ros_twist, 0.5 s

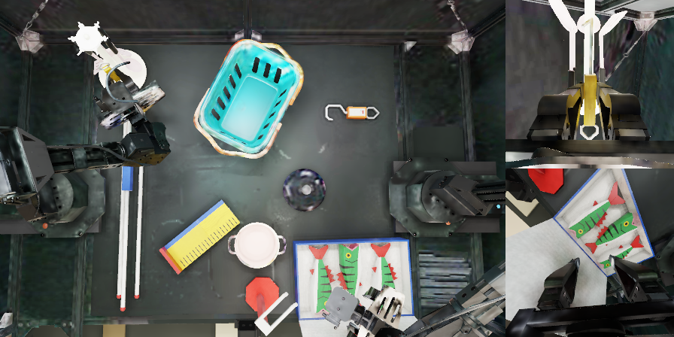R -249 -243 154, -5 4 -100, 86 -50 -6, 60. L 276 308 147, 84 52 -16, -53 85 -1, 9. Camera -1 3 888, 9 -1 -100, 0 -100 1

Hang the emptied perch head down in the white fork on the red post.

right_twist: {linear: {x: 0.000, y: 0.023, z: -0.034}, angular: {x: -0.02, y: -0.04, z: -0.70}}
right_gripper: {position: 0.060}
left_twist: {linear: {x: 0.000, y: 0.002, z: -0.002}, angular: {x: 0.01, y: 0.01, z: 0.01}}
left_gripper: {position: 0.004}
